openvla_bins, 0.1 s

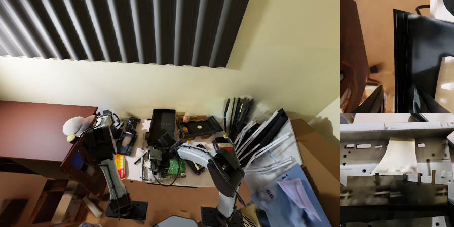R -81 297 803, -59 59 55, -8 -73 68, 95. L -376 176 966, 0 59 81, 99 12 -8, 31. Camera 853, 2 -69 -73

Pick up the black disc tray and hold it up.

129 127 128 128 128 128 212 128 128 128 128 128 128 77
